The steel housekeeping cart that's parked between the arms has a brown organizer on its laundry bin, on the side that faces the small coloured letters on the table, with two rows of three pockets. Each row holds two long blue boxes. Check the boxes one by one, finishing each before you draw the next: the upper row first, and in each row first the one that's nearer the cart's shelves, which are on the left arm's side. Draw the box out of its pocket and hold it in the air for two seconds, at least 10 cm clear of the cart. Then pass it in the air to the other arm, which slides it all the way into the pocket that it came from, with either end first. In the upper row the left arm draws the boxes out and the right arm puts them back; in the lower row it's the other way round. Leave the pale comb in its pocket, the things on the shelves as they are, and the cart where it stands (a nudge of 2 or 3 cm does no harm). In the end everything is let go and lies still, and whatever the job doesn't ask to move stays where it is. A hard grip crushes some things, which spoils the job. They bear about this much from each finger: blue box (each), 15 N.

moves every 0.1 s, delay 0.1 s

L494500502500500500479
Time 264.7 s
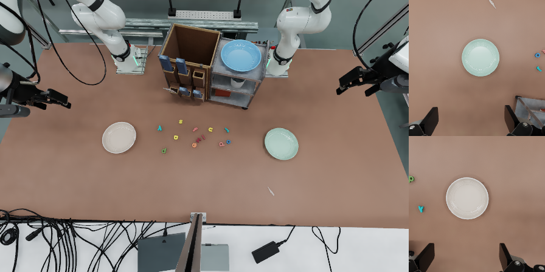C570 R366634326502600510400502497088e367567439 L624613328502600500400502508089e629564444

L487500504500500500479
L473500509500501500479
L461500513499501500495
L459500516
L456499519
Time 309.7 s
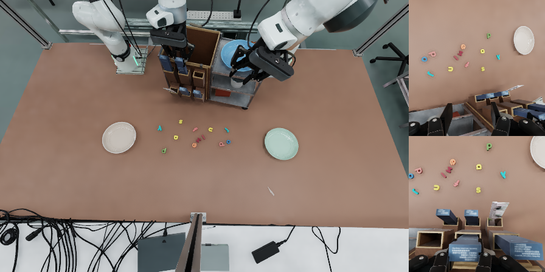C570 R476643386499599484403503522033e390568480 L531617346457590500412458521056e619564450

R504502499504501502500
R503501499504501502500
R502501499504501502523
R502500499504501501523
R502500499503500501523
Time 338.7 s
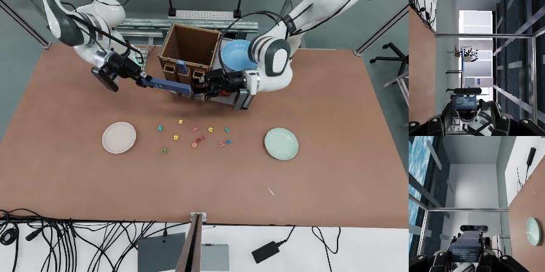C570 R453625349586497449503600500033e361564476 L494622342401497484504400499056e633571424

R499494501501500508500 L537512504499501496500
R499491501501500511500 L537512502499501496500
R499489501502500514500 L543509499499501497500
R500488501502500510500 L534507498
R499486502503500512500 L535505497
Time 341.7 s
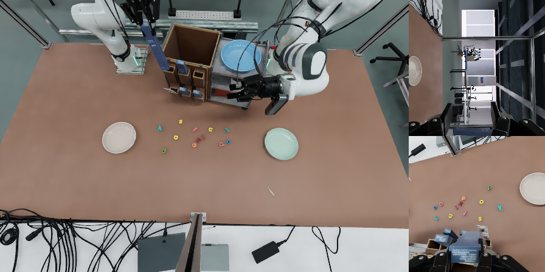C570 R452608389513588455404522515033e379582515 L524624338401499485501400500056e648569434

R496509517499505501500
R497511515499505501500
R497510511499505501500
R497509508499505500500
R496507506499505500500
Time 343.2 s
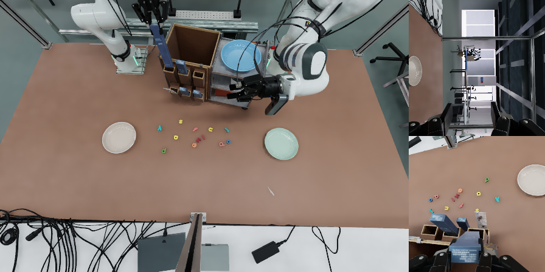C570 R456616399510588454403519516033e377586521 L524624338401499485501400500056e648569434

R495498499499504498500
R495498499499504498500
R496497499499503498500
R497498499
R498499499
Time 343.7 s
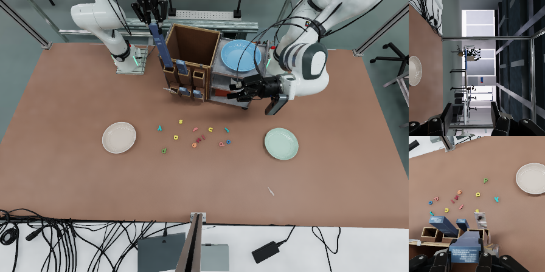C570 R455616399509588453404521519033e377587522 L524624338401499485501400500056e648569434

hold
hold
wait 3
R501501498
R501502496
R501504496
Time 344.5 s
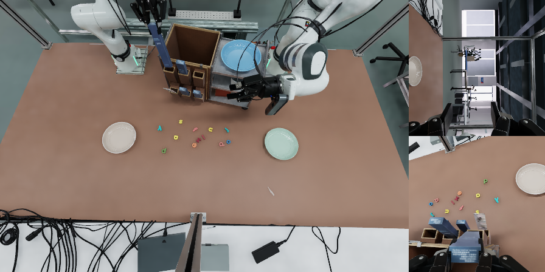C570 R454616399510588453404521520033e376588522 L524624338401500485500400500056e648569434

R501506497
R501508498
R502508499
R502508501
R502507502
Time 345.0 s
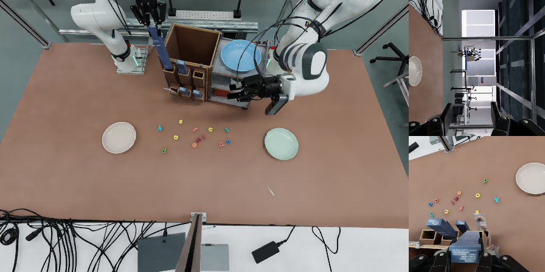C570 R454617398510588453404522520033e376588522 L524624338401500485500400500056e648569434

R500505503
R499503503
R498502504
R497501504
R497501503
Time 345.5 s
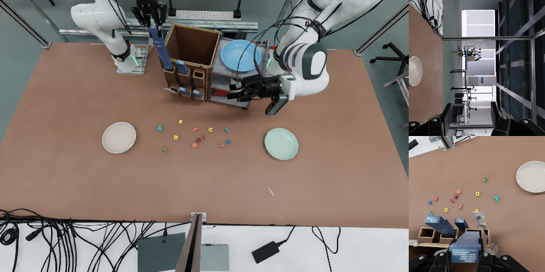C570 R454619399510588454404521519033e375588523 L524624338401500485500400500056e648569434

R497501503
R498503501
R498504501
R499506500
R499507500
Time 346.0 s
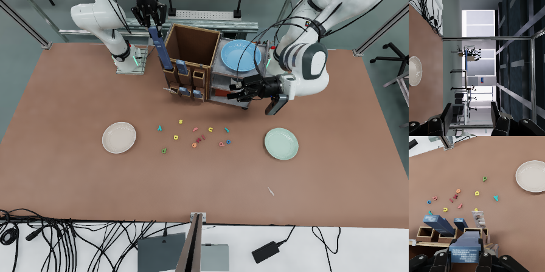C570 R453620400510588454404521520033e375588523 L524624338401500485500400500056e647569434

R500508500
R500508500
R500505500
R500503500
hold
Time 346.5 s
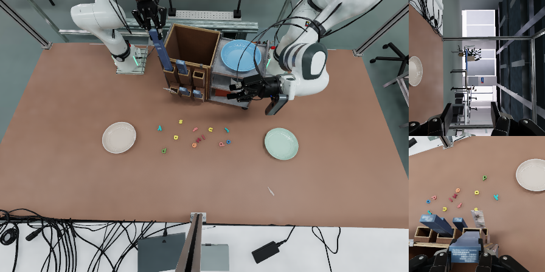C570 R453622399511588454404522520033e374588523 L524624338401500485500400500056e647569434

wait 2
R501502499500500502500
R501503497502500502500
R503508489507501502500
R505512482512501503500
R508520477517501504500
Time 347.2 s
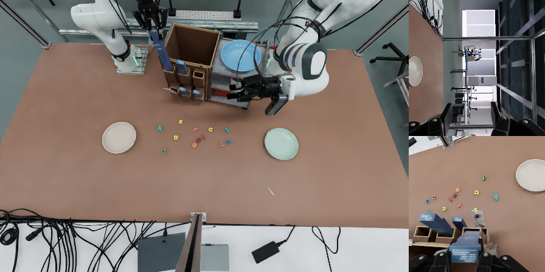C570 R453623399510588454404521520033e375588522 L524624338401500485500400500056e647569434

R512525474521500505500
R515527475523499506500
R516526477523498506500
R513517483518497504500
R511514486515497504500
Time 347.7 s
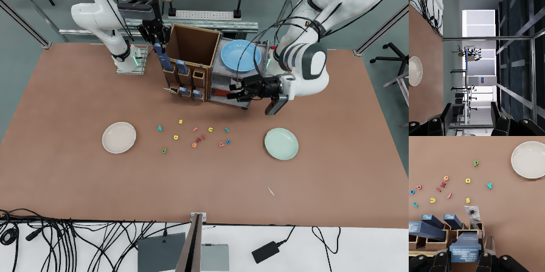C570 R455634393504596471404512526033e382579510 L524624338401500485500400500056e647569434

R508510489512496505500
R506509491510496505500
R504507491508497506500
R502506490506497505500
R501505490506497505500
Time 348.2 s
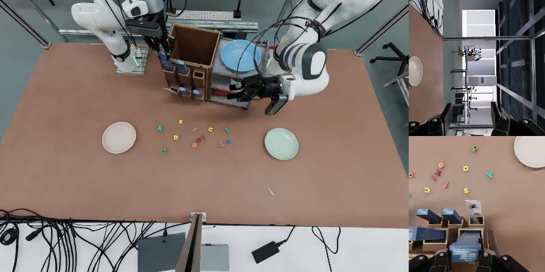C570 R458640392503598482404508526033e385573500 L524624338401500485500400500056e647569434

R501503491505498505500
R500503491505498505500
R500504491504498504500
R500505492504498504500
R499504493504498504500
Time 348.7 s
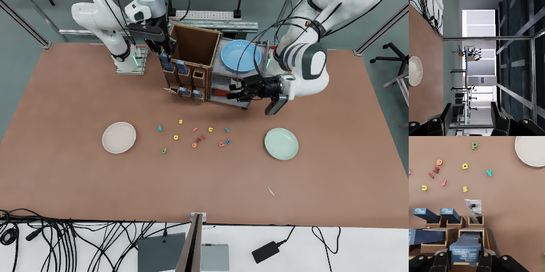C570 R459641391502599484403506525033e386572498 L524624338401500485500400500056e647569434

R499504493504498504500
R499504493504499504522
R498504493504499504522
R498503493504499504522
R500501493504499502510
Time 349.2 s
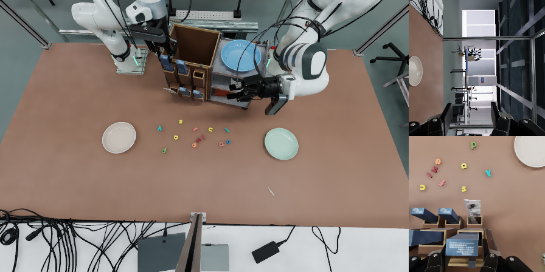C570 R458643391500599485403503524050e386572496 L524624338401500485500400500056e647569434

R501498494503500501500
R502498496
hold
hold
R499500503
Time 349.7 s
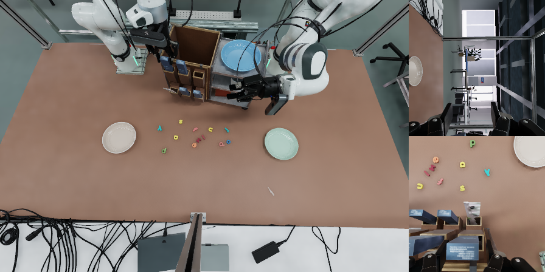C570 R459643389499599488403501524055e386570491 L524624338401500485500400500056e647569434

R498500503
R498500502
R497499502
R497499501
R497499501
R497499501
R497499501
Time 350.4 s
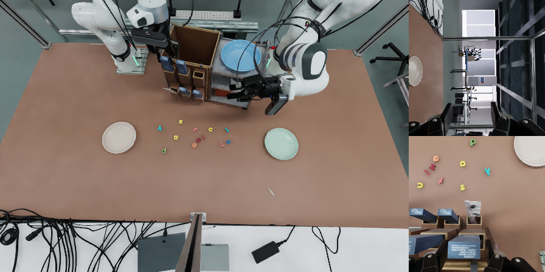C570 R459643389499599488403501523055e386570491 L524624338401500485500400500056e647569434

R497500501
R497501501
R497502500
R498502500
hold
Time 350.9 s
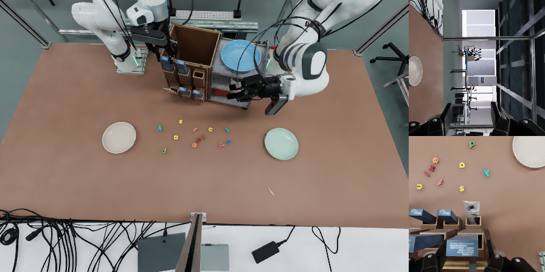C570 R459642389498599487403501524055e386570492 L524624338401500485500400500056e647569434

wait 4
R502500500
R503495499
R505489498
R505481496
R506473495
R504465494
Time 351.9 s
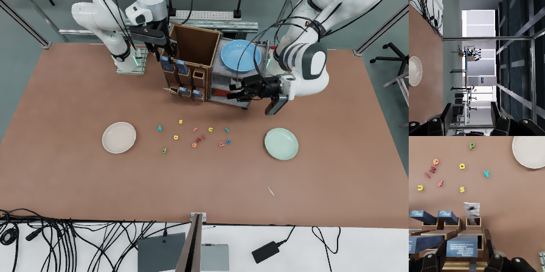C570 R459640389498599487403502524055e386570492 L524624338401500485500400500056e647569434

R502460493
R500457483507499499512
R499457474513499498512
R502474460517499497512
R507491448520498496500
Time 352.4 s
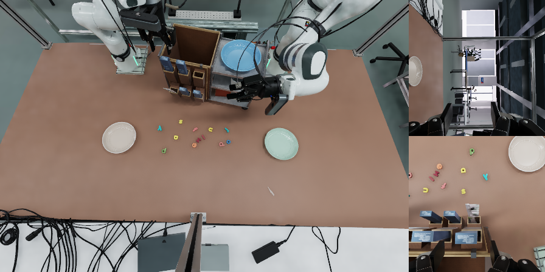C570 R458626387499599488403502525067e386569488 L524624338401500485500400500056e647569434

R511505442522497495500
R513508455518497495500
R520514462517498494500
R524517467515499495500
R527521468515500496500
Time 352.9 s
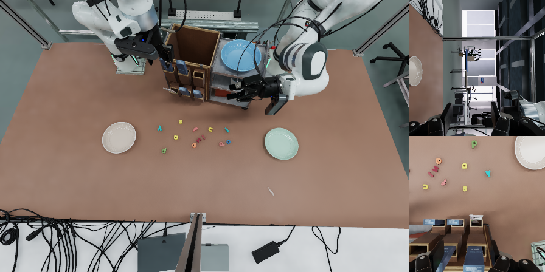C570 R458629371502600506403500524067e383565459 L524624338401500485500400500056e647569434

R524515475512500496500
R528519478513500495500
R530523481513500495500
R534528482514501496500
R529522486512501496500
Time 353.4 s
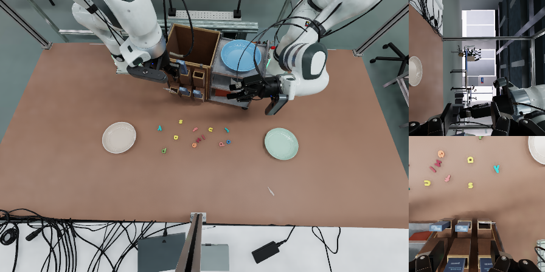C570 R465638363504598518403500523067e380569437 L524624338401500485500400500056e647569434

R531525488512501496500
R531528490512501496500
R534531492512501497500
R528524493510501498500
R530526496510501497500
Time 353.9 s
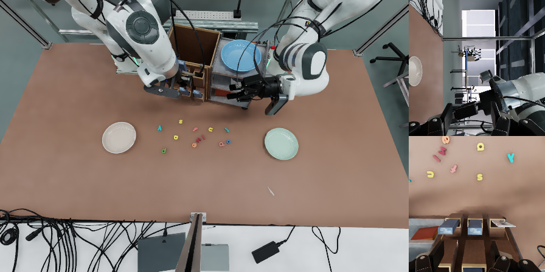C570 R475649362507595529403500523067e381577422 L524624338401500485500400500056e647569434

R530528500511501497500
R532531502511501497500
R527525500510502497500
R526524501509502497500
R523520502507502497500
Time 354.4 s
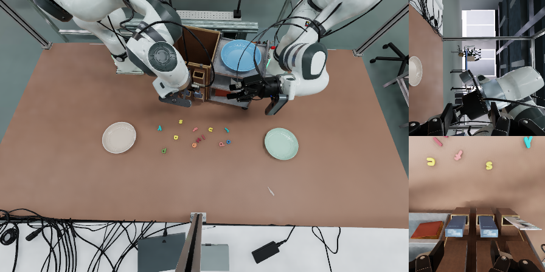C570 R483660365508592539402499522067e385585413 L524624338401500485500400500056e647569434

R522518502506502497500
R520516502505502497500
R518513502505502498500
R516511501504503498500
R514508498504503498500
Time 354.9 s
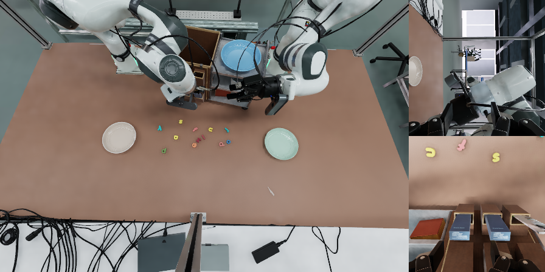C570 R488666368508590543402499521067e388588410 L524624338401500485500400500056e647569434

R513507498503503497500
R512507499503503497500
R511508501503503498500
R511510503503502498500
R510509503503502498500
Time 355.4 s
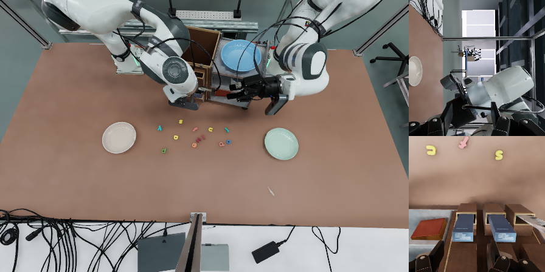C570 R489667369509590544402499522067e388589409 L524624338401500485500400500056e647569434

R509508502503502498500
R508506500503503498500
R507505499503503498500
R507504498502503498500
R506504499503502498500
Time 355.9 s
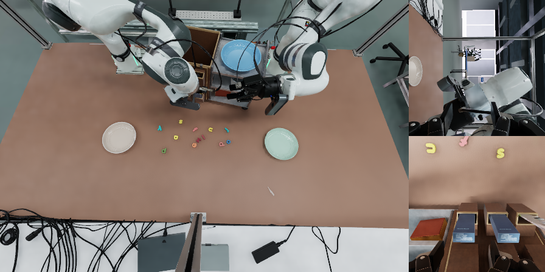C570 R490669370509589544402499522067e389589409 L524624338401500485500400500056e647569434

R505502499502502498500
R504499500
R503496500
R501495500
R500495500
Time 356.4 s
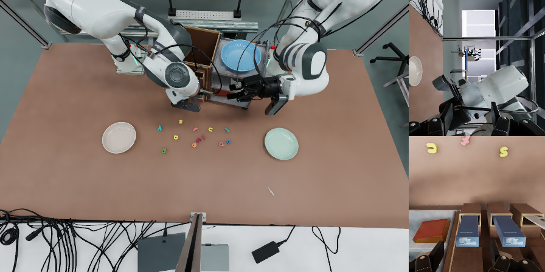C570 R492671370511589545403500524067e389591408 L524624338401500485500400500056e647569434

R500497500
hold
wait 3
R499501501502499500500
R499503501503499500500
R499509502507499499500
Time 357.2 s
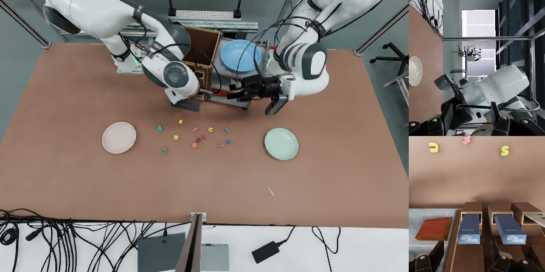C570 R492670370512588545403500524067e388591407 L524624338401500485500400500056e647569434

R500515502510499498500
R501523504514499496500
R502529504515499495500
R502524503512499496500
R502522503510498496500
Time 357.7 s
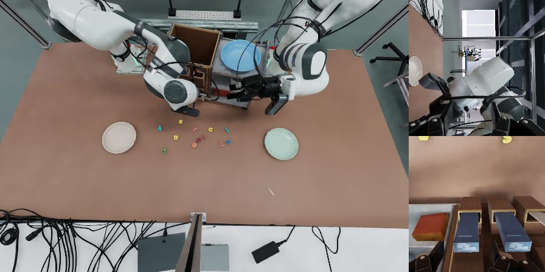C570 R492676372514581556403499526067e388596403 L524624338401500485500400500056e647569434

R502518504509498497500
R501513504507498497500
R500512504504498498500
R500511503502497498500
R500510503500497498500
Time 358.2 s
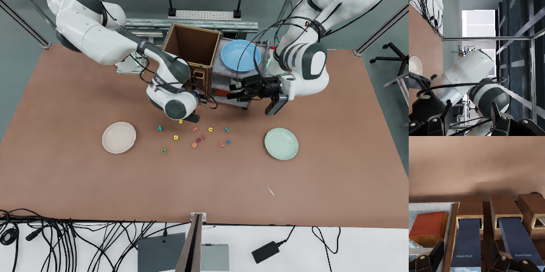C570 R493683374517574565404499526067e389603398 L524624338401500485500400500056e647569434

R500510503500497499500
R500510503
R501512503
R501513504
R501512503498498499500
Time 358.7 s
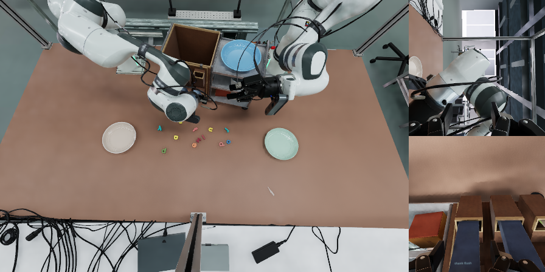C570 R493685375517573566403498526067e389604397 L524624338401500485500400500056e647569434

R501510502498498499500
R500508502497498499500
R500507501497498499500
R500507502497498499500
R500507502497498499500
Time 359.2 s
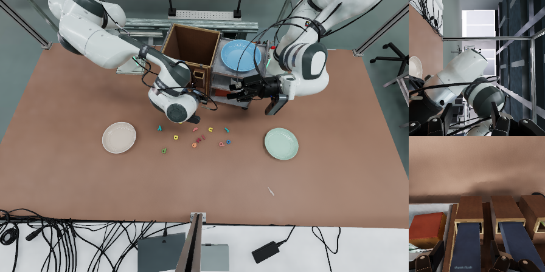C570 R493686375517573566403499526067e389605397 L524624338401500485500400500056e647569434

R499506502
R498503501
R497500500
R496498500
R497497500
